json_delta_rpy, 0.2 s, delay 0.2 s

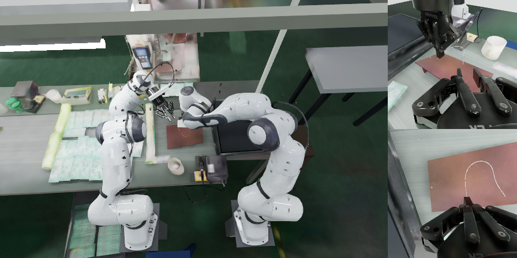R 523 18 113, 1 0 -100, 2 100 0, 0. L 562 130 142, -69 -56 -47, -63 78 0, 28. Camera -132 3 1217, 49 -1 -87, -4 -100 -1

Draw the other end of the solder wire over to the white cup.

{"left": {"position": {"x": -9.0, "y": -7.1, "z": -6.4}, "rotation": {"roll": 0.1, "pitch": 0.1, "yaw": 0.3}}}
